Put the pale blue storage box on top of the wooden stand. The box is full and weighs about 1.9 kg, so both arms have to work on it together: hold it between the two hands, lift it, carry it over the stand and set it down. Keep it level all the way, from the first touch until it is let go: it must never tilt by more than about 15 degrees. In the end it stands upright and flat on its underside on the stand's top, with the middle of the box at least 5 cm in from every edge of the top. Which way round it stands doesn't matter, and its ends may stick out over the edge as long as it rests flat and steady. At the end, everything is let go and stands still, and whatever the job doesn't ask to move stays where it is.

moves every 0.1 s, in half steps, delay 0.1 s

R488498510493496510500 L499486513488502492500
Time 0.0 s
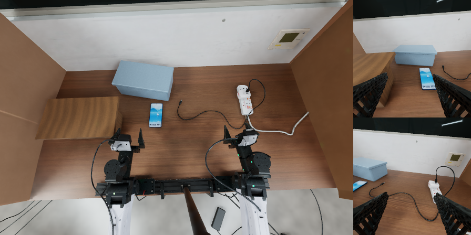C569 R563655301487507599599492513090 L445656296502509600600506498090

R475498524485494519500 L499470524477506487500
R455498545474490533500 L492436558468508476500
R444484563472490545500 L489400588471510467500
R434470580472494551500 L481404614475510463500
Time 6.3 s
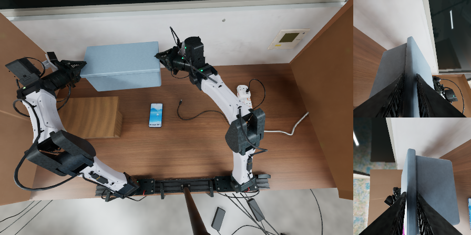C569 R475622368415522547524597497019 L397622357544528585544410507022

R388334347536444523490 L520380344537506516490
R392340343533448523490 L520388355537510516490
R395340340532450524490 L522388359537514516490
R399334335533450526490 L521384363539514517490
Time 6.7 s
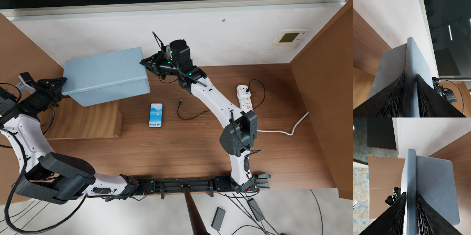C569 R460621357409522534523597501019 L384621335531528591542410514022

R401330334535452527490 L521378366542514520490
R405330335535452530490 L521376372542512523490
R408330335535454530490 L518376380545512525490
R414336343534456531490 L518376399546512529490
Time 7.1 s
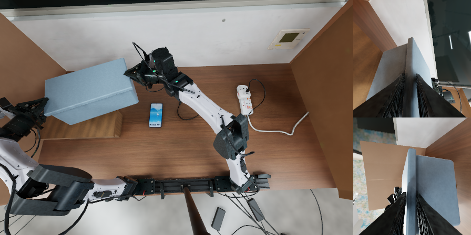C569 R444622343405522522523597502019 L372622313520529594535409521022

R421338350534458531490 L515374419551512534490
R440356368534464531490 L524398451552518535490
R452378384534468531490 L532424478551522534490
R468392399529470530490 L541436500546524532490
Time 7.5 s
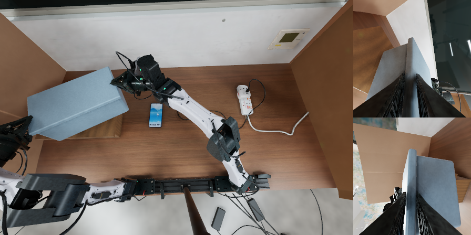C569 R433622334403520515521598506019 L364622296510528595534409523022

R478400406526472527490 L550444511544526530490
R485400410524474525490 L556446516541526527490
R485394410522474526490 L556442516541524527490
R484404417518476522490 L550442517535522524490
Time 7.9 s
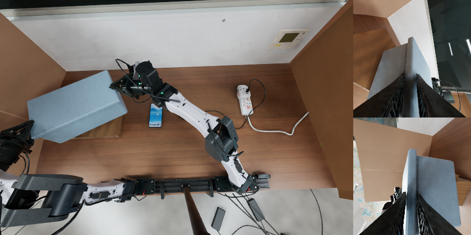C569 R431627333403518514520598509019 L362627294510526596536409521022

R485416423513476518490 L547444514529518522490
R488436440510482512490 L534454510521514522490
R493464458504488507490 L524474506513510518490
R502488480500494503490 L513494498503506517490
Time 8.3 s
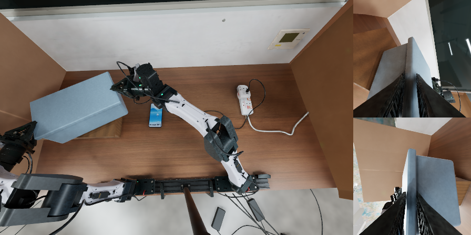C569 R431629333403519514520598509019 L362629294510526596537409521022

R511514502497502497490 L501514493495502514490
R510512501 L501512493496502516490
R508508500 L501510496495502514490
R508508500 L503510497495502514490
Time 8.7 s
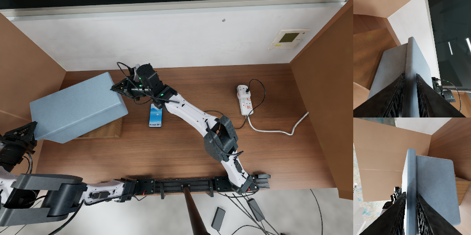C569 R431630333403518513520598509019 L362630294510526596537409520022

R508508500 L503510497495502514490
R508508500 L503510497495502514490
R510508501 L503510497495502514490
R508506500 L503508497496502513490
R508506500 L503508497495502512490
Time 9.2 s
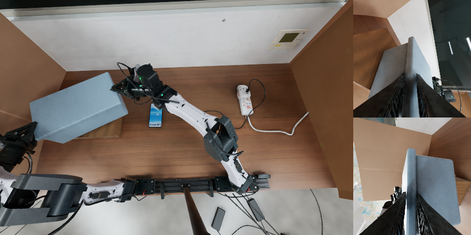C569 R431630333402518513519598510019 L362630294510526596538410520022

R508506500 L503508497496500510490
R506504500 L501506499496500510490
R504504498 L503506497497500509490
R504504498 L503506497497500509490
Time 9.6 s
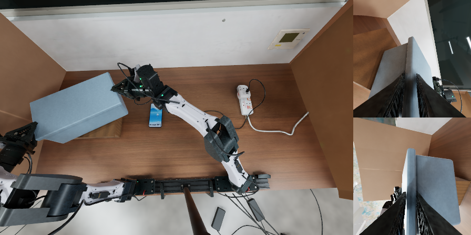C569 R431630332403518513519598510019 L362630294510526596539410520022

L503506497496500507490
L501506499496500507490
L500506497
L500506497
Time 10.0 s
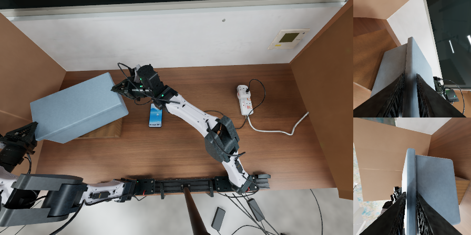C569 R431630332403518513520598510019 L362630294510526596542411519022

L500506497
L500506497
L501506499
R501502501500500500540 L499506499496498499540
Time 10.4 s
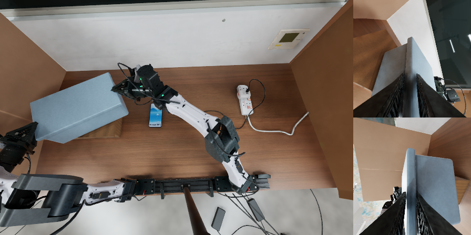C569 R432630332403519513520598509019 L362630294510526596543412519022

R503502503500500500540 L497508497497498497540
R506500505501500501540 L493506496498498490540
R507484510509500505540 L493492499505500483540
R525478515512500505529 L480482492511496480525
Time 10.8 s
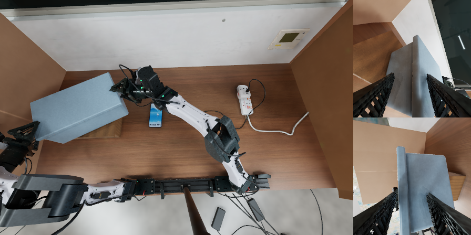C569 R432634331403523512523597503067 L362634293507534594551418526070

R540470521513500507516 L458474486513490480511
R561454516516498509500 L445468474515482478500
R574432506519496512500 L442464468516478477500
R575424487520496511500 L451460468518476475500
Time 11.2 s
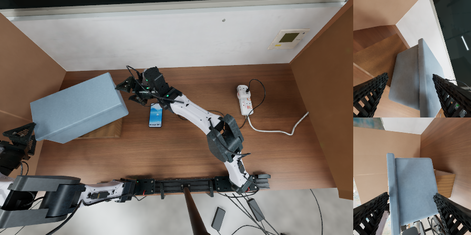C569 R439638334404526514526597498088 L357634289502535594553420529088

R566422474522494512500 L462458470517476472500
R539432476522492512500 L481462482516484468500
R517446488522492509500 L498466493517490467500
R504462498520494508500 L504464501519496471500
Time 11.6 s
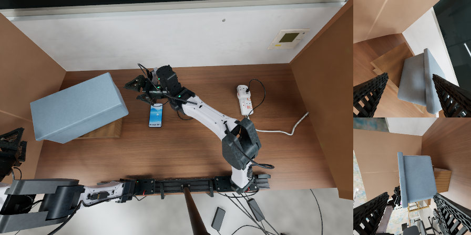C569 R449632331404524514524597499088 L350633284492535593550420534088

R501470501519496506500 L506462503519496474500
R503468503519496506500 L506462503518498475500
R502464504519496506500 L506464503518498475500
R502468504516496507500 L504462504519498480500
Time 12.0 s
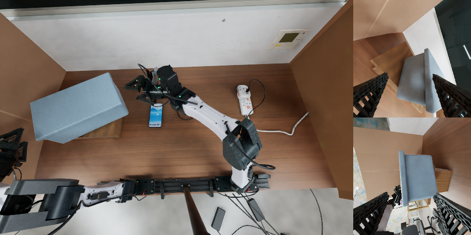C569 R449632330404523513523597501088 L350633283492535593547419534088

R500470503513498507500 L503466506516498482500
R500472500509498505500 L503474506515500484500
R500480500 L503480506511500488500
R499482501 L503488503507500493500
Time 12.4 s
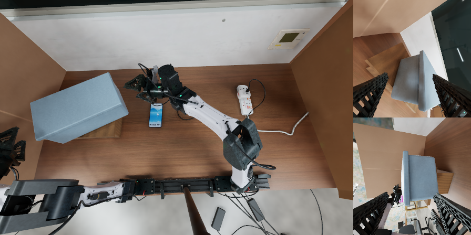C569 R449630331403521513522597507088 L350630284493530595542414530088

R499486501 L501498501503500494500
R499488501
R499494501
R499496501
